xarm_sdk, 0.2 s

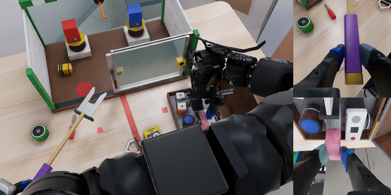R 198 -197 77, -34 4 -94, -13 -99 0, 18. L 153 275 129, 58 -62 -53, -73 -68 -1, 20. Camera -51 66 787, 45 -16 -88, -34 -94 0
right.set_servo_cartesian([197.6, -196.6, 76.9, -179.9, 19.9, -7.3])
right.set_gripper_position(162)
left.set_servo_cartesian([153.3, 275.4, 128.7, -179.3, -58.0, -47.5])
left.set_gripper_position(182)

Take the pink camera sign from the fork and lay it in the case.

right.set_servo_cartesian([196.9, -196.6, 70.0, -180.0, 20.1, -7.1])
right.set_gripper_position(24)
left.set_servo_cartesian([153.1, 275.4, 128.5, -179.4, -58.0, -47.5])
left.set_gripper_position(66)
